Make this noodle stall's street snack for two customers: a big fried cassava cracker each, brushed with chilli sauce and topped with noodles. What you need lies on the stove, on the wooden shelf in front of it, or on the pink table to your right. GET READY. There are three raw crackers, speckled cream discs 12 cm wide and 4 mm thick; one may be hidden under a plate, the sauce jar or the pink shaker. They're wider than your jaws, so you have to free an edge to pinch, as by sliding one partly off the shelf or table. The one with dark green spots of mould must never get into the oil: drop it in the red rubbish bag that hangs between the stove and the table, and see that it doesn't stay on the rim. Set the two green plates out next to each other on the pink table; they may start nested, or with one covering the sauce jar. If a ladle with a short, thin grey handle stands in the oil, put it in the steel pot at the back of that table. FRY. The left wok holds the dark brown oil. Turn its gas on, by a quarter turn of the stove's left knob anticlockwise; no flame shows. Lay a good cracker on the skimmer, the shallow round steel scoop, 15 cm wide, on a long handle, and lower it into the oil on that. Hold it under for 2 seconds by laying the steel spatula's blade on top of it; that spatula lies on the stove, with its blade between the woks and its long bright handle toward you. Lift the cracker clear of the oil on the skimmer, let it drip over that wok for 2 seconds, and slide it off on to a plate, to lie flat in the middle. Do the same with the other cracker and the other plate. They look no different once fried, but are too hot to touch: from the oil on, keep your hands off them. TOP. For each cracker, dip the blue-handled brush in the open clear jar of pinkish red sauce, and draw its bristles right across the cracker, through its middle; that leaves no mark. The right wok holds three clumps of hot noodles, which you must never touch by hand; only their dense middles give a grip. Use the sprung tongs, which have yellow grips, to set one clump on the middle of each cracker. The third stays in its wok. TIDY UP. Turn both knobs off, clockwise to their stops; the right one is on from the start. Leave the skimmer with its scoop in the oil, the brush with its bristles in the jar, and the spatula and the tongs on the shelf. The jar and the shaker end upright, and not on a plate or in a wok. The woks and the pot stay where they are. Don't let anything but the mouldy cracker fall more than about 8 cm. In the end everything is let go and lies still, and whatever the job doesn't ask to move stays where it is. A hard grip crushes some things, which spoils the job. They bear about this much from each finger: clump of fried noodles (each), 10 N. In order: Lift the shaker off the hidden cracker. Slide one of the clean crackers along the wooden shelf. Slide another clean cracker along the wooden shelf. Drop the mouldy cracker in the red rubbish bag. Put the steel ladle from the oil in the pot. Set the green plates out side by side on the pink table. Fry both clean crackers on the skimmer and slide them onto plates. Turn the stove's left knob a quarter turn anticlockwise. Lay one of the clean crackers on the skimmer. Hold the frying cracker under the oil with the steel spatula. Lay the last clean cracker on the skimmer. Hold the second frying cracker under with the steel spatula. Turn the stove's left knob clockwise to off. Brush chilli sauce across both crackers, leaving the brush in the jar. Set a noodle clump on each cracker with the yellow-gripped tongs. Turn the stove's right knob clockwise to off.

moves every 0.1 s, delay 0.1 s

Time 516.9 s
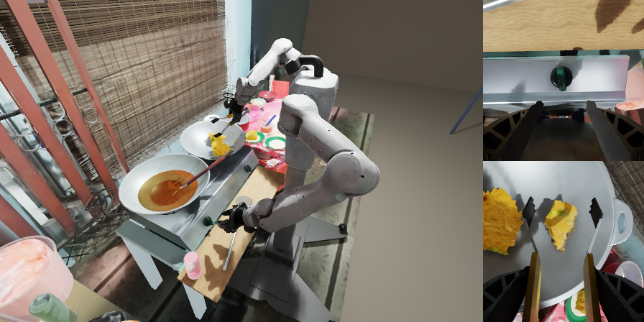C539 R482657537463588530477460589061e554572575 L477696395427558537454499411056e575597358

hold
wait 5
R501506501501502500500
R501512502501503501500
R502516503500503501500
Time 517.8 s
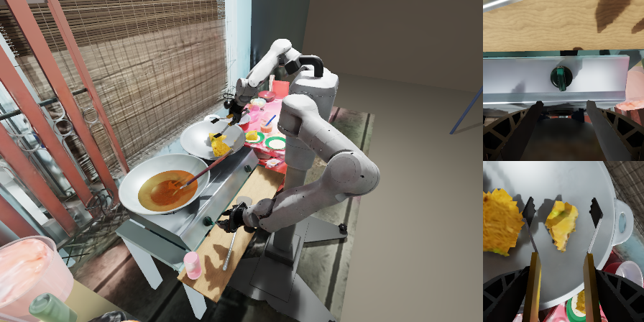C539 R482658537463588531478459589061e553572574 L477696395427558537454499411056e575597358

R502516504500504501500e494501497
R502513503500503500500e494497496
R501511505
R500512507
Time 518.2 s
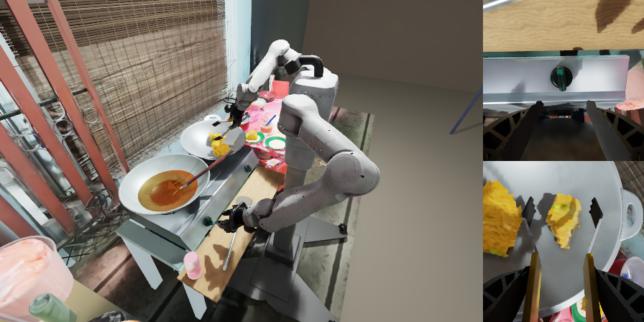C539 R483664537464587532482459590061e551574573 L477696395427558537454499411056e575597358

R501515508
R501515508
R501514508
R502511507
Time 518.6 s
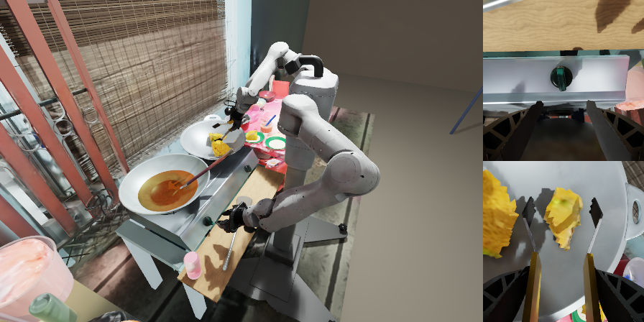C539 R483669539463587532482459589061e551576574 L477696395427558537454499411056e575597358

R502511507
R501513507
R501515508
R501512507
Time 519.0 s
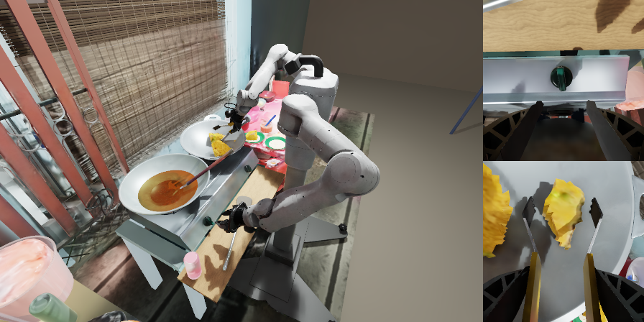C539 R483673541463587532482459590061e551579575 L477696395427558537454499411056e575597358

R501509506
R501508505
R501505504501501500492
R501503503500501500492
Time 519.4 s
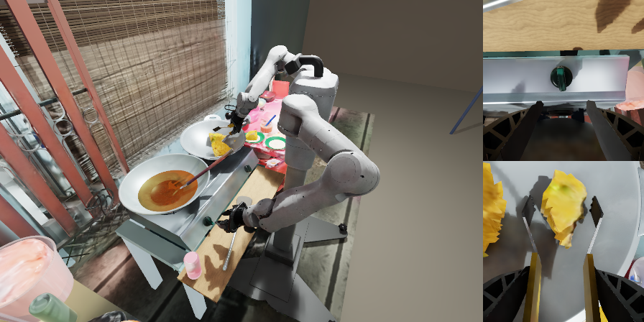C539 R483677543463587533482459589060e551580575 L477696395427558537454499411056e575597358

R500501502500500500485
R500501502500500500485
R500500502500500500485
R500500502500500500485
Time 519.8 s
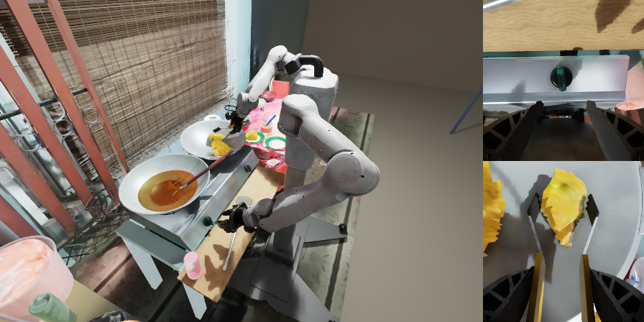C539 R483677543463587532482459590051e551581575 L477696395427558537454499411056e575597358

R500500502501501500492
R500500502501501500492
R500501501500500500492
hold
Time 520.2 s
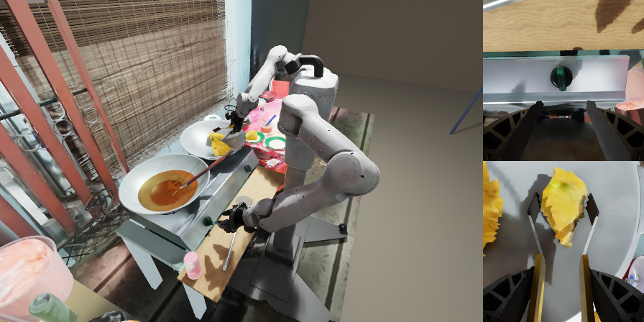C539 R483677543464587533483459589051e551581575 L477696395427558537454499411056e575597358

R501494498
R500489495
R498485492
R497485492
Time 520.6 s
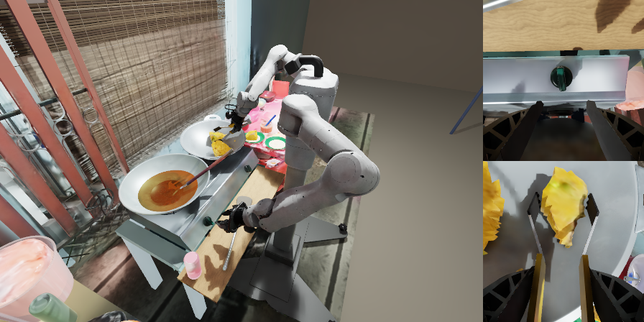C539 R484675543464587533483459590051e551579575 L477696395427558537454499411056e575597358

R497485492
R498484492
R498484492
R497484492
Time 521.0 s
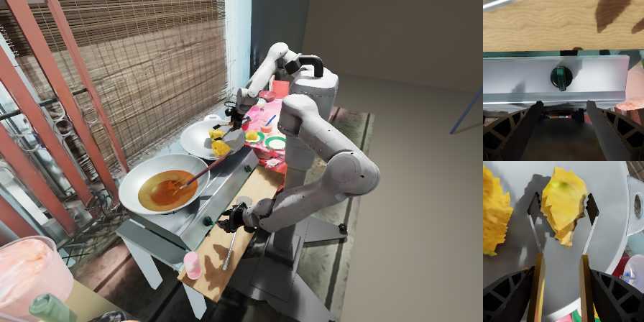C539 R484670541464587533483459590051e551577574 L477696395427558537454499411056e575597358

R497484492
R497484492
R498484492
R498485492
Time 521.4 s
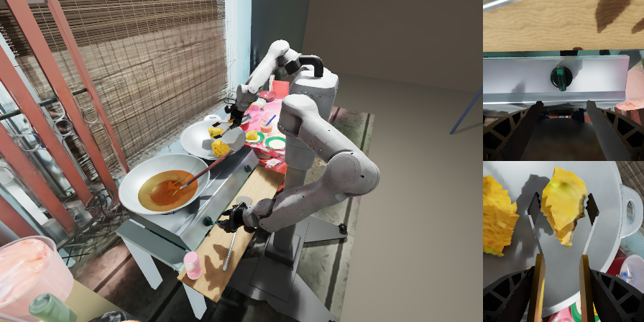C539 R483664538464587533483459590051e551573573 L477696395427558537454499411056e575597358

R498491494e498489495
R498496497e498492496
hold
hold
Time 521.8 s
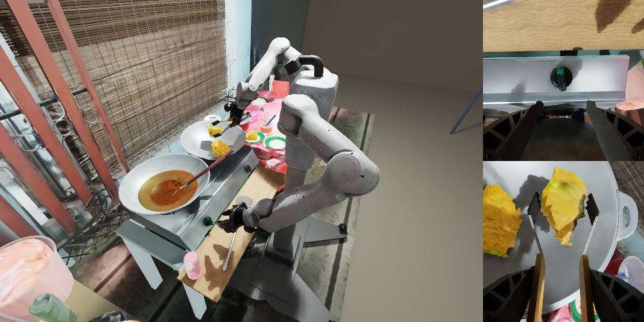C539 R483661537464587533483459590051e551570572 L477696395427558537454499411056e575597358

R500499498
R500499498
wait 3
R499499500e501500500
R497499502498500501490e504501503
R494499505496501503490e509503506
R491497510495502505490e513504509
R489497512494502506490e517506511
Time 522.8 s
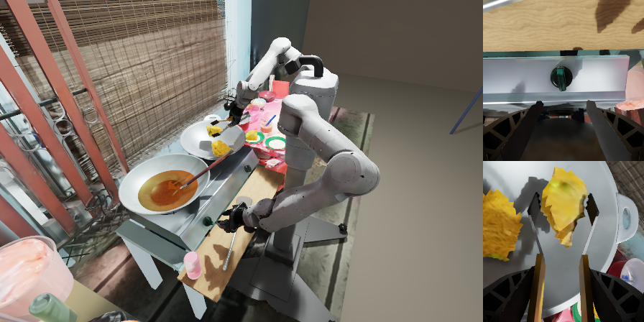C539 R481661537461587530484462591050e553571574 L477696395427558537454499411056e575597358

R488496515493503508490e522508513
R488496519492503509490e527509515
R488494522491502509490e531511515
R490493526491502510490e535512515
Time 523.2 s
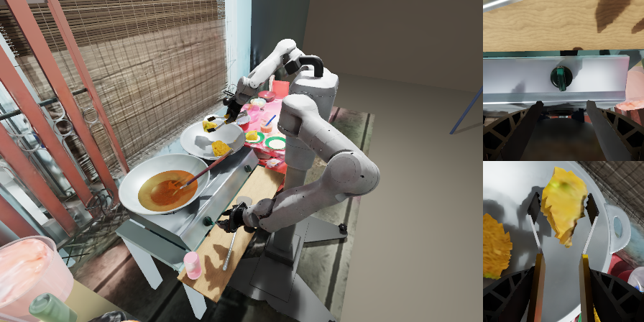C539 R476658543452585521490471595050e562574579 L477696395427558537454499411056e575597358

R491491531492502511490e539513514
R495491534492502511490e542515512
R500491538493502511490e546516509
R505491540495501511490e548517506
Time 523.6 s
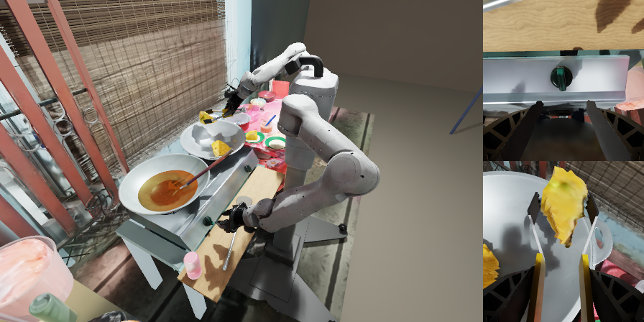C539 R472654555438578512495481598050e579579584 L477696395427558537454499411056e575597358

R511493542496500510490e550518502
R518496543497500509490e552519498
R525499544498500508490e553520493
R533503542499500506490e553519488
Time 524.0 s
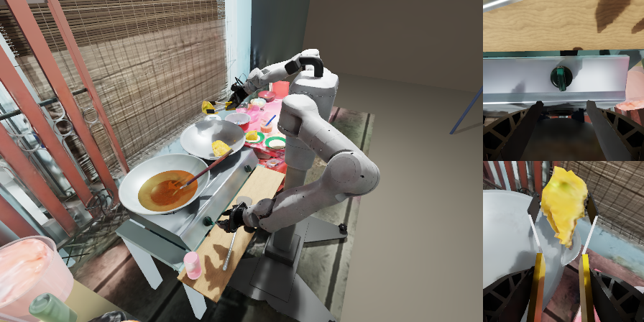C539 R476651571427568507495485599050e599586585 L477696395427558537454499411056e575597358

R540506541501500504490e553519484
R547510537502499501490e551518479
R554517533502499499490e550518474
R558521529501499497490e547518470
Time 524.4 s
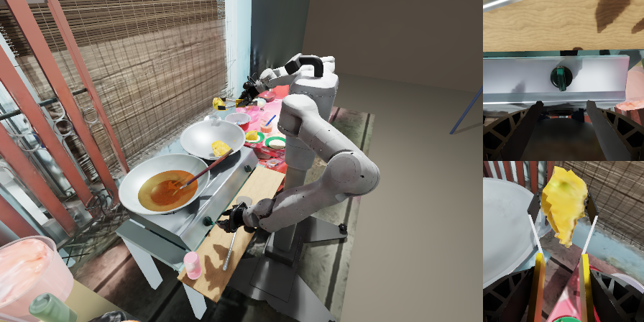C539 R493653587424565506493483598050e621594578 L477696395427558537454499411056e575597358

R563525524501499495490e544516467
R567529519501500493490e540515464
R571532513500500491490e537514461
R573534507499501490490e533512460
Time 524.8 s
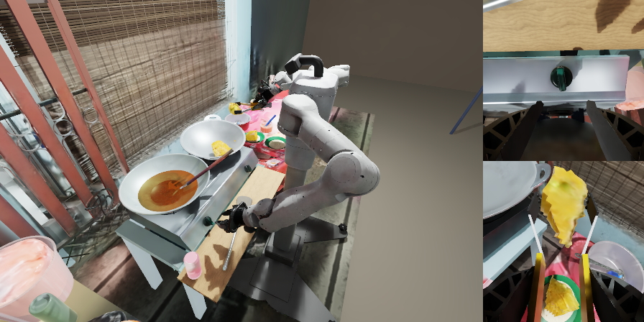C539 R519664596430571506489481598050e638601565 L477696395427558537454499411056e575597358

R574535502498501489490e529510459
R573534495497501488490e525509459
R572533491496502488490e521508460
R568530487496502488490e517506462
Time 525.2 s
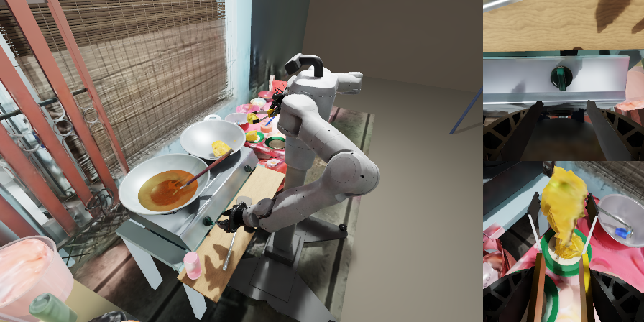C539 R549678596443582504486485598050e650605549 L477696395427558537454499411056e575597358

R564527484495503488490e513505465
R557524482494503489490e510505468
R550520482495502490490e508504472
R543516483495502492490e506503476
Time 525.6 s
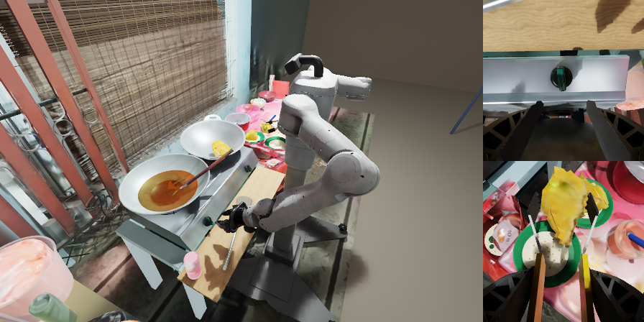C539 R574688590457590500487494599050e655607535 L477696395427558537454499411056e575597358

R534512484496502494490e504501480
R525509489497502495490e503501486
R515505492498501497490e501500492
R506502496e501500496
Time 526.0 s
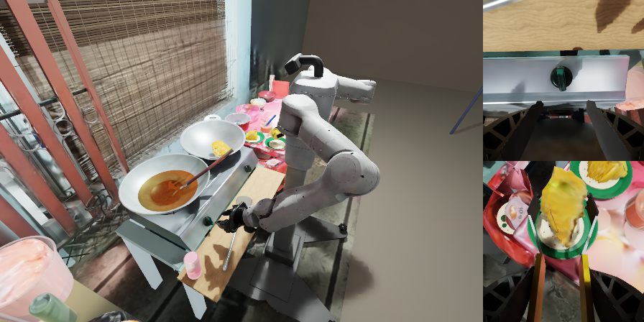C539 R586693585465594496489500599050e657608528 L477696395427558537454499411056e575597358

R503501498
hold
hold
hold
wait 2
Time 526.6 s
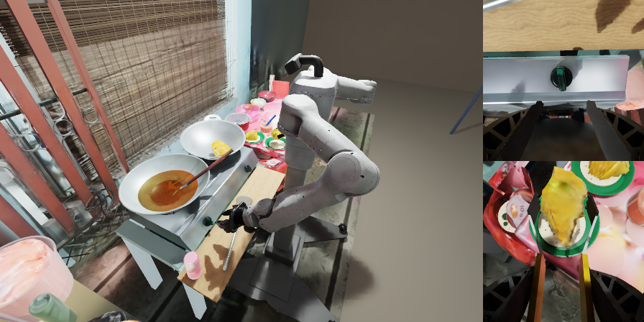C539 R587693585465594496489500599050e657608528 L477696395427558537454499411056e575597358

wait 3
R500506500
R500512500
R499515500
R499514500
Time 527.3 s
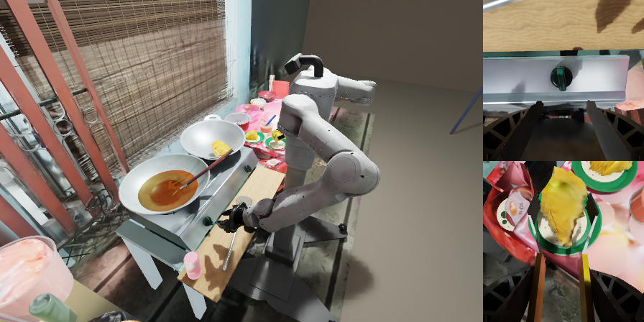C539 R588696584466594496489500599050e657609528 L477696395427558537454499411056e575597358

R499514500
R499515500
R499515500
R499515500
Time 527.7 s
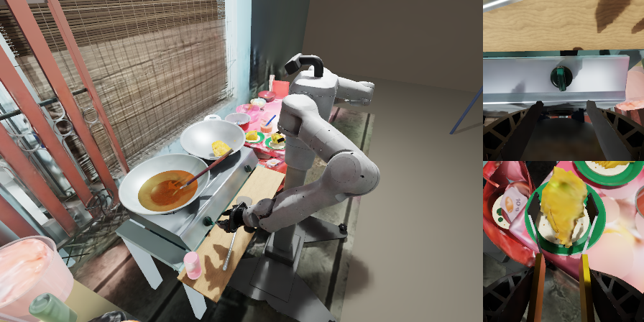C539 R588702584466594496489500599050e656611529 L477696395427558537454499411056e575597358

R498511500
R498510500
R499512501
R499511501
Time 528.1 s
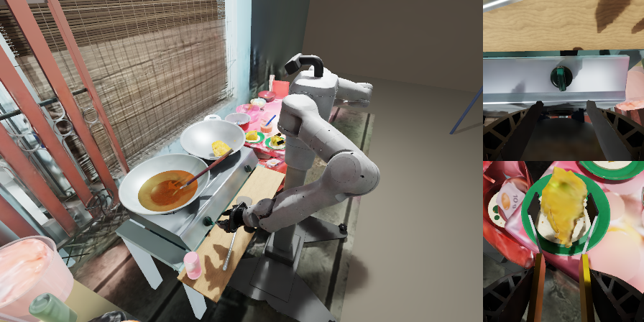C539 R588707584466594496489500599050e655613529 L477696395427558537454499411056e575597358

R499508501
R498503501500500500514
R499501501500500500509
hold
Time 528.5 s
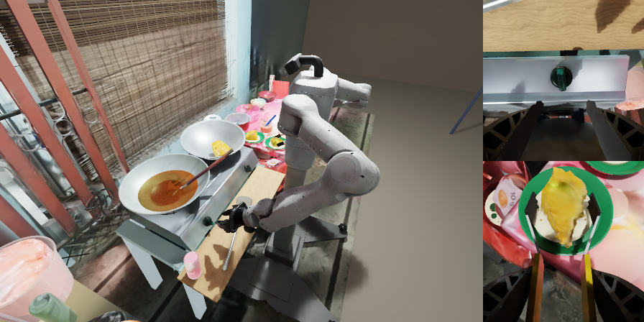C539 R588710584466594496489500599058e654614530 L477696395427558537454499411056e575597358

hold
hold
hold
R499494500
R499488500
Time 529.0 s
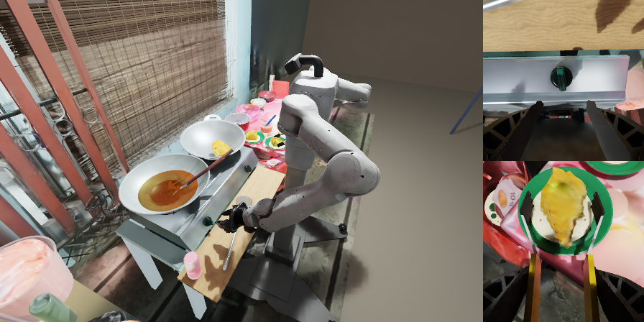C539 R588709584466594496489500599062e654614530 L477696395427558537454499411056e575597358

R500490500
R501490500
R501487500
R500487501
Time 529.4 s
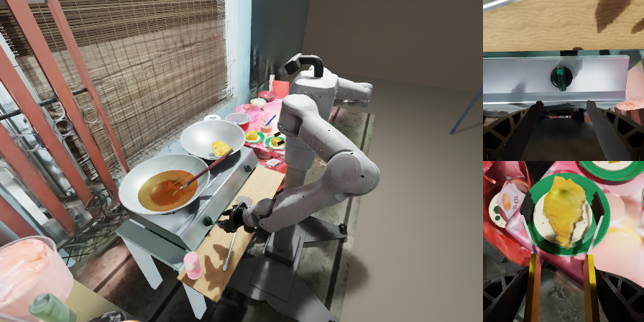C539 R587705584466594496489501599062e655612529 L477696395427558537454499411056e575597358

R501488501
R501486500
R501485500
R500486500
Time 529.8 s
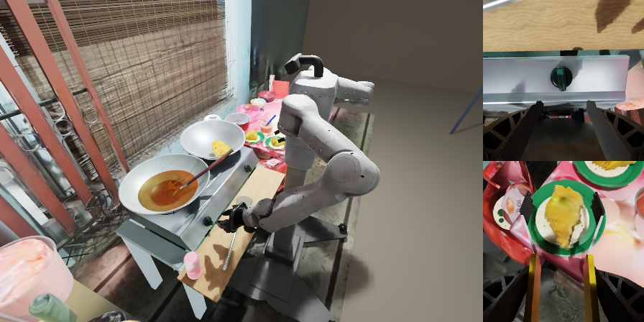C539 R587700584466594496489501599062e656610529 L477696395427558537454499411056e575597358

R501486501
R501485501
R501485501
R500488500
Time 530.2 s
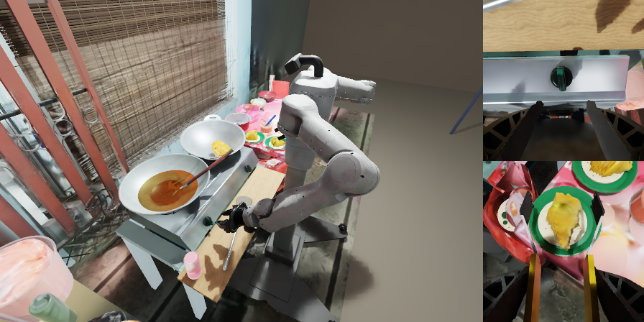C539 R587694584466594496489501599062e657608528 L477696395427558537454499411056e575597358

R500494500
R501498500
hold
hold
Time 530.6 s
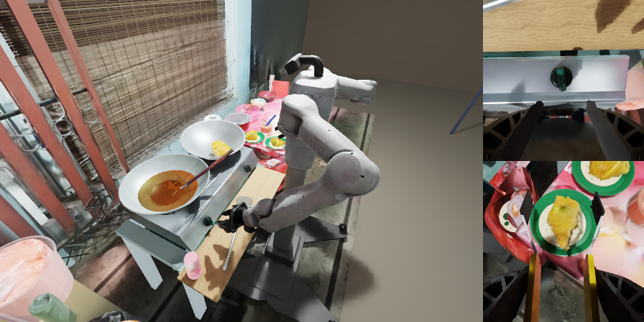C539 R587692584466594496489500599062e657607528 L477696395427558537454499411056e575597358

R499498501501497500500e500496504
R493494502504489499500e501485514
R483490502507479498500e499473528
R472489494507469499500e494463540
R461492479505462501500e487459549
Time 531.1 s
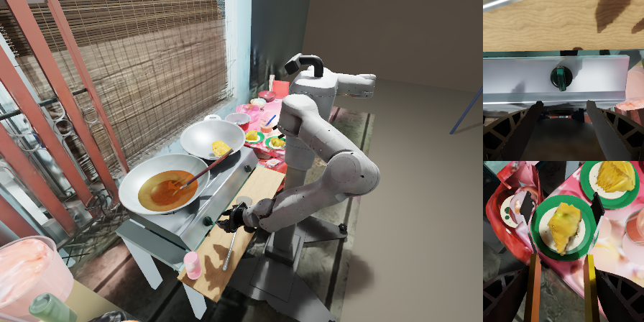C539 R582689585467594495468494594062e656600536 L477696395427558537454499411056e575597358

R454497457500458503500e478460553
R453501433494457506500e470467554
R458503415488459508500e464476551
R469501405483464509500e462486546
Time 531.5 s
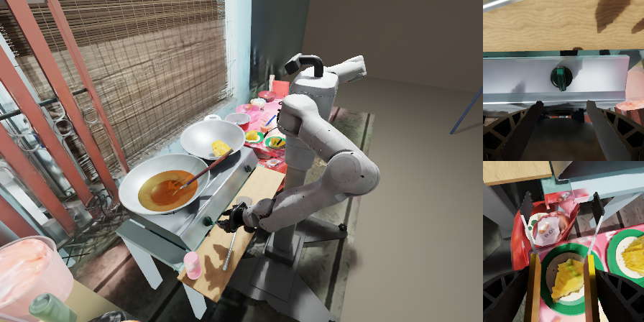C539 R563688565468591473421490560062e647586556 L477696395427558537454499411056e575597358

R481497407481471509500e465495537
R491495423483479507500e472500526
R497495452489488504500e483502516
R500498481496496501500e493501506
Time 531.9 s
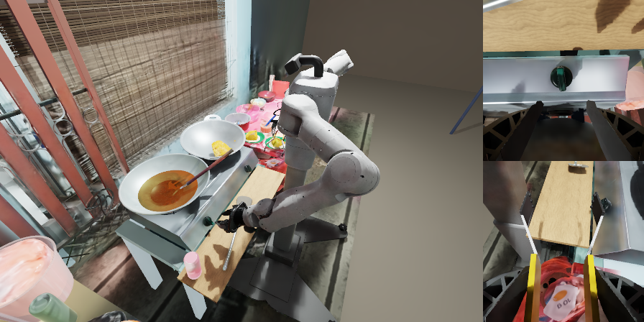C539 R556687531474577442405490530062e634584570 L477696395427558537454499411056e575597358

R500499496
hold
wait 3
R498502498e496501503
R492508493499500500500e487505510
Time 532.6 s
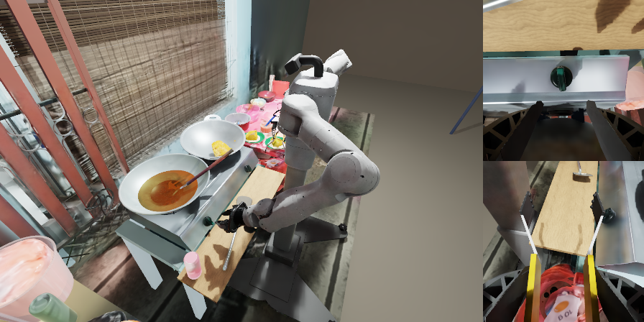C539 R556686528474576440405490528062e632584571 L477696395427558537454499411056e575597358

R485516484497501500500e475511519
R479523473495502500500e465519523
R476529461494503500500e459530523
R475532449492505500500e456541519
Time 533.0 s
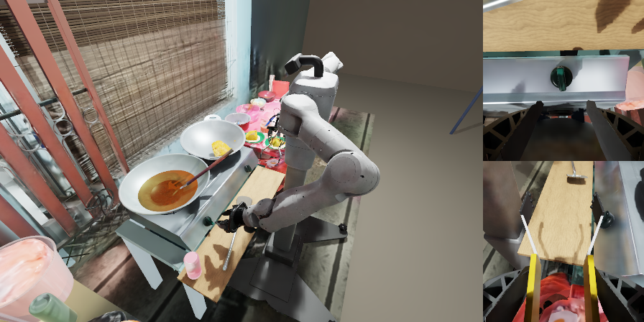C539 R548693520472573438406490531062e621590578 L477696395427558537454499411056e575597358

R475532438491507500500e458550511
R477530430490509501500e463558501
R480524427489510501500e471560491
R486518430490510499500e480557484
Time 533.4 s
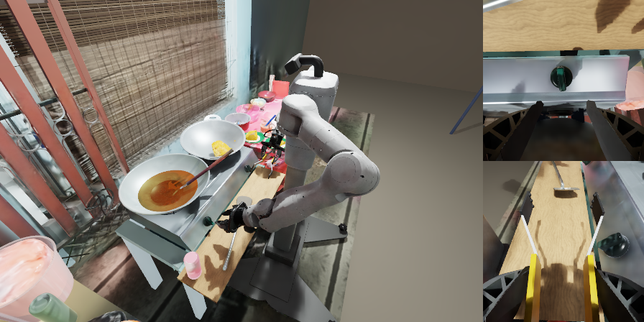C539 R537705495463565433410493544062e606610581 L477696395427558537454499411056e575597358

R488512440491510499500e487549480
R492506453493509499500e493537481
R496504472496506499500e497522487
R499501488e500509494
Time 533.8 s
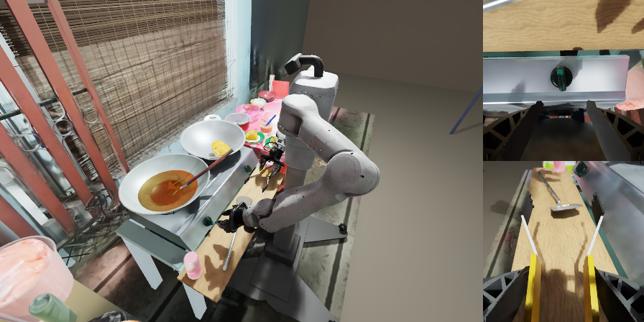C539 R533710474454558432417499556062e600628574 L477696395427558537454499411056e575597358

hold
hold
hold
hold
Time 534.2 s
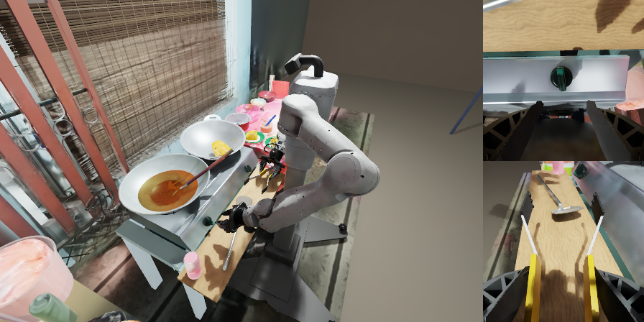C539 R533710472454557432418500557062e600630573 L477696395427558537454499411056e575597358

R500506500
R500512500
R500515500
R501515499
R502513499
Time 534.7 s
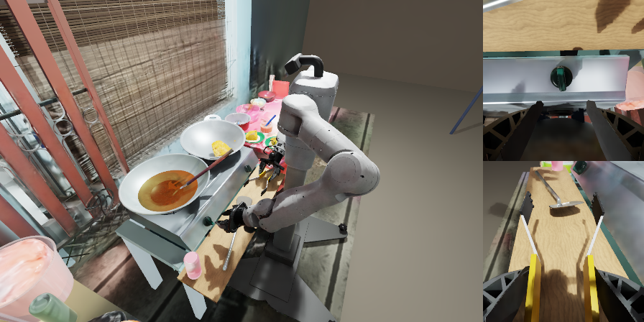C539 R532714472453557433418500557062e599632572 L477696395427558537454499411056e575597358

R502513499
R502514499
R502515499
R502511499
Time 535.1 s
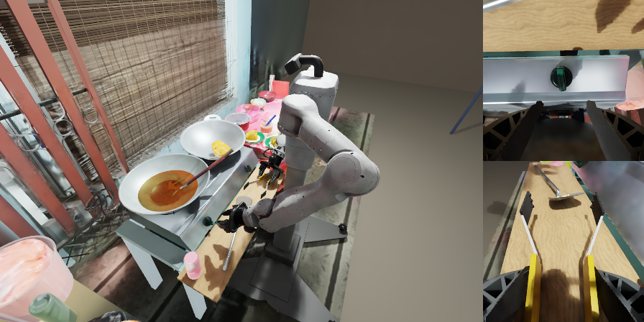C539 R532720472453557433418500557062e598634570 L477696395427558537454499411056e575597358

R502508499
R502507499
R502505499500499499515
R502502499500499499515
